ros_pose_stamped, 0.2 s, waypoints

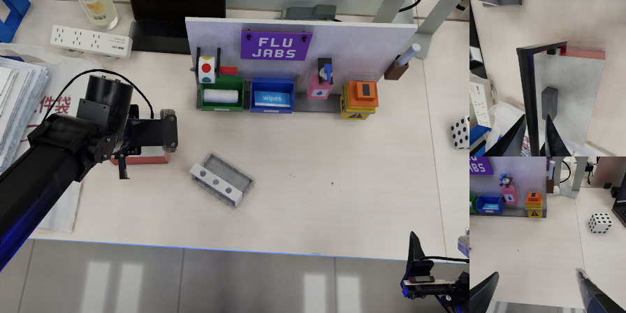R 233 -295 208, 87 7 -50, 9 -100 1, 83. L 428 224 98, 47 4 -88, -88 -8 -47, 20. Camera 162 13 759, 31 1 -95, 5 -100 1
right_pose: {position: {x: 0.2334, y: -0.2952, z: 0.2084}, orientation: {x: -0.864, y: -0.039, z: -0.502, w: 0.019}}
right_gripper: {position: 0.0831}
left_pose: {position: {x: 0.4280, y: 0.2237, z: 0.0979}, orientation: {x: -0.716, y: 0.655, z: -0.164, w: 0.177}}
left_gripper: {position: 0.0203}

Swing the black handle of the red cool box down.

right_gripper: {position: 0.0838}
left_pose: {position: {x: 0.4213, y: 0.2229, z: 0.0967}, orientation: {x: -0.715, y: 0.654, z: -0.167, w: 0.180}}
left_gripper: {position: 0.0205}
